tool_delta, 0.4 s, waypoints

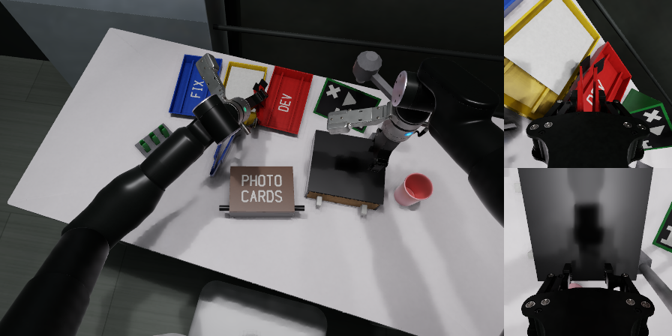R 284 732 317, 0 100 0, 20 0 98, 39. L 16 767 495, 33 69 64, 73 -62 29, 25. Camera 855, 0 93 37, 100 0 0

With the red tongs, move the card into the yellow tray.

R500500500500500500501 L485522537498515553498
